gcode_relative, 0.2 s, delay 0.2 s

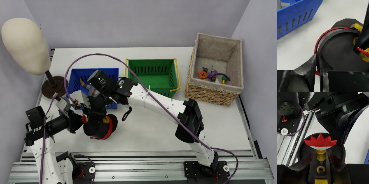R 167 207 210, -31 75 -59, 94 35 -4, 15. L 195 243 152, 64 -69 -34, -64 -72 27, 5. Camera -162 3 941, 53 0 -85, -1 -100 0

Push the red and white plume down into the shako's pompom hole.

T1 G91 G1 X0.6 Y0.1 Z-0.8 A0.0 B0.0 C0.0 S0.0
T2 G91 G1 X0.0 Y0.0 Z0.0 A-0.1 B0.2 C0.1 S0.0
